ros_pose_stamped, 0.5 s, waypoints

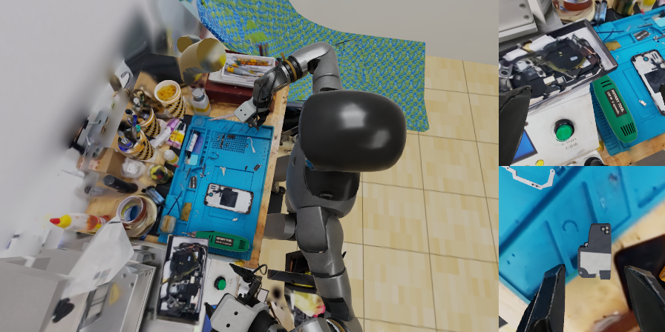R 176 -227 30, 8 10 -99, 75 -66 -1, 39. L 165 278 258, 75 -31 -59, -37 -93 3, 82. Camera 127 175 776, 5 -29 -96, -98 -18 0
right_pose: {position: {x: 0.1757, y: -0.2270, z: 0.0303}, orientation: {x: -0.910, y: -0.409, z: -0.058, w: 0.031}}
right_gripper: {position: 0.0388}
left_pose: {position: {x: 0.1647, y: 0.2778, z: 0.2577}, orientation: {x: 0.877, y: -0.162, z: 0.443, w: 0.096}}
left_gripper: {position: 0.0818}

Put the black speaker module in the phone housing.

right_pose: {position: {x: 0.1775, y: -0.2241, z: 0.0104}, orientation: {x: -0.910, y: -0.409, z: -0.060, w: 0.032}}
right_gripper: {position: 0.0385}
left_pose: {position: {x: 0.1648, y: 0.2779, z: 0.2578}, orientation: {x: 0.877, y: -0.162, z: 0.443, w: 0.096}}
